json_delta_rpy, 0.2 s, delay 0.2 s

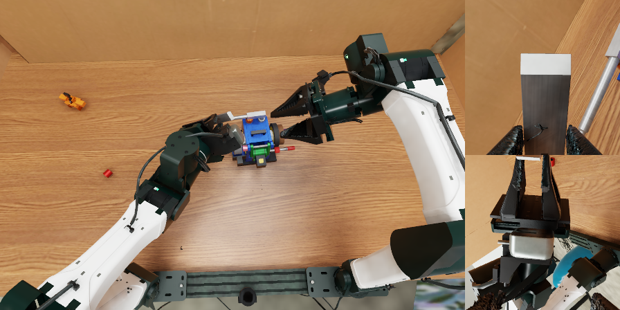R 310 -68 317, -4 88 -48, -43 -45 -79, 45. L 369 68 223, 87 -38 -32, -48 -49 -73, 22. Camera 62 39 785, 37 -2 -93, -3 -100 1

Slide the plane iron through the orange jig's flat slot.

{"right": {"grip": 0.51}, "left": {"position": {"x": -8.6, "y": -9.3, "z": 5.8}, "rotation": {"roll": -0.7, "pitch": -1.7, "yaw": -1.8}, "grip": 0.00}}
